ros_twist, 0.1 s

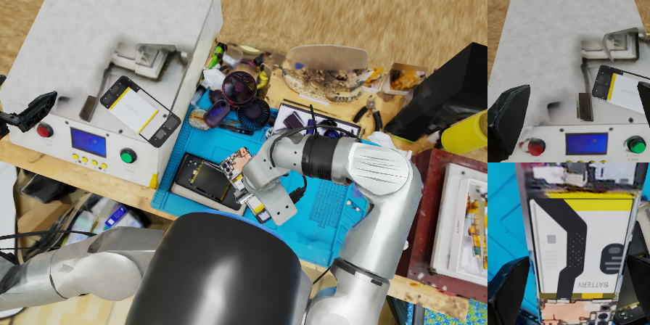R 167 11 51, -5 3 -100, -82 57 6, 72. L 163 385 268, 85 0 -53, 0 -100 0, 82. Camera 88 7 702, 18 6 -98, 34 -94 0

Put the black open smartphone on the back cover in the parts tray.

right_twist: {linear: {x: -0.007, y: 0.131, z: 0.012}, angular: {x: -0.12, y: 0.05, z: 0.97}}
right_gripper: {position: 0.058}
left_twist: {linear: {x: 0.000, y: 0.000, z: 0.000}, angular: {x: 0.00, y: 0.00, z: 0.00}}
left_gripper: {position: 0.082}
